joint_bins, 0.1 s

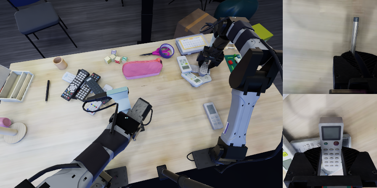R joints -16 142 128 -78 0 16, 454 -369 36, -2 1 -100, -52 -86 0, 39. L joints -44 80 42 -43 -10 -48, 200 100 32, 23 2 -97, 10 -100 0, 10. Camera 71 74 661, 40 -8 -91, -19 -98 0

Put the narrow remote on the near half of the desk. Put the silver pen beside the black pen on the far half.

130 111 114 131 128 127 0 149 123 131 125 131 150 0
